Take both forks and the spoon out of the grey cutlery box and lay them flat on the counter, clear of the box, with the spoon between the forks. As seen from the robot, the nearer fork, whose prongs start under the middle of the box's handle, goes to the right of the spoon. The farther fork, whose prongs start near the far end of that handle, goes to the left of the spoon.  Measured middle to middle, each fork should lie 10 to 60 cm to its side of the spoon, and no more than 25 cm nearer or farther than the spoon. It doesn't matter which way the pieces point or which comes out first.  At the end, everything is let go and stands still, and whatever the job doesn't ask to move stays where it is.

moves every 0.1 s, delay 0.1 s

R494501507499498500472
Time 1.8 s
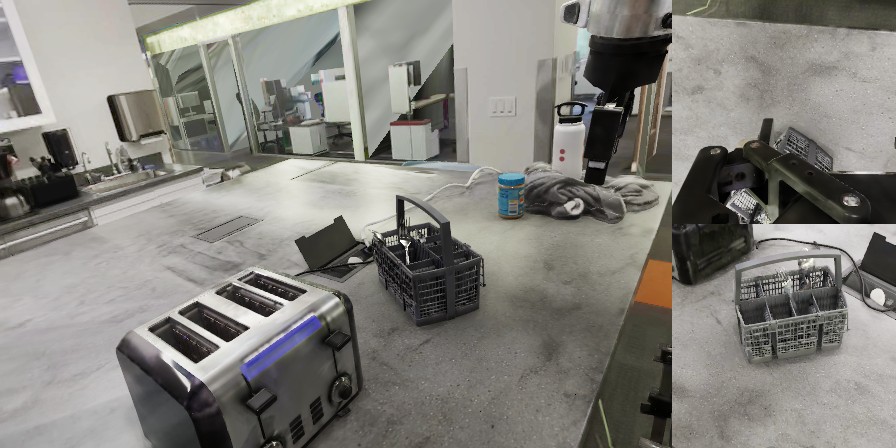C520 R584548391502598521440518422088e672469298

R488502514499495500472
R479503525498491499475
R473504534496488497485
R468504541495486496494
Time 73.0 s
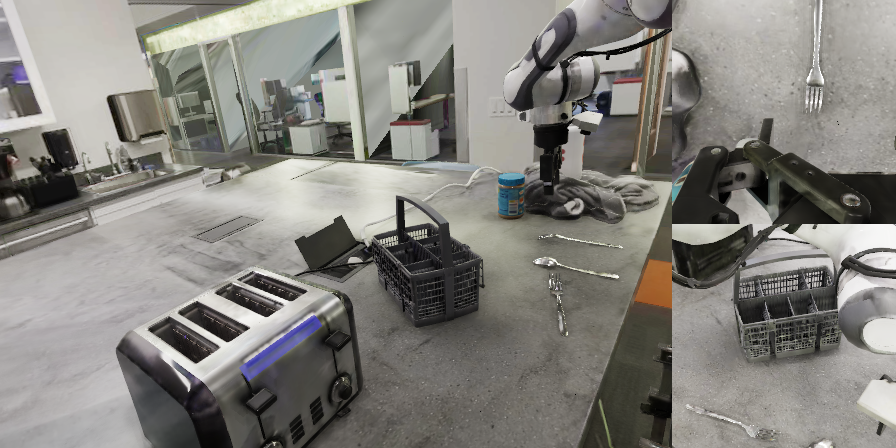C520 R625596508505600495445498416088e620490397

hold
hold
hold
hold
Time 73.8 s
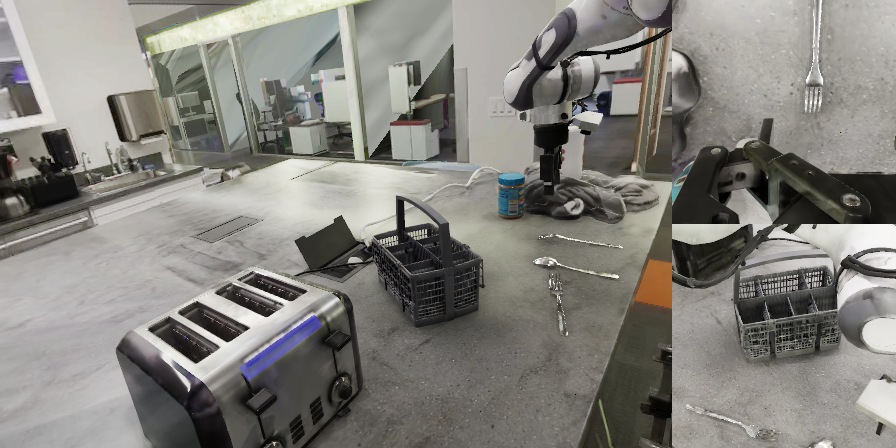C520 R625596508505600495445498416088e620489397

hold
hold
hold
hold
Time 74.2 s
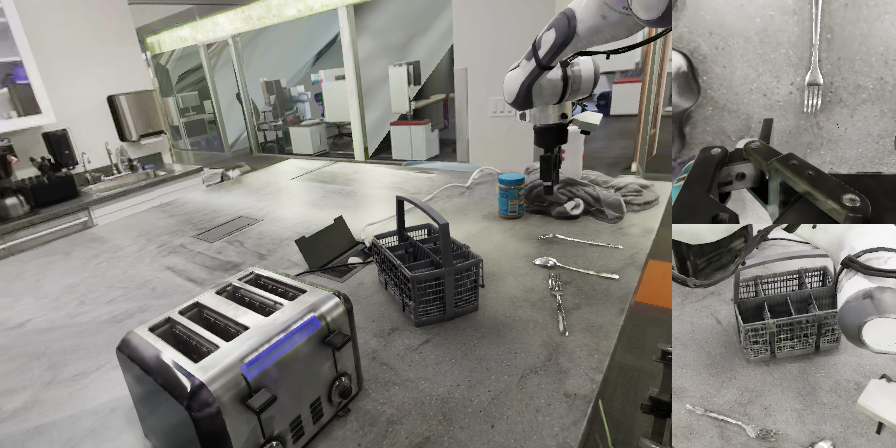C520 R625596508505600495445498416088e620489397

done
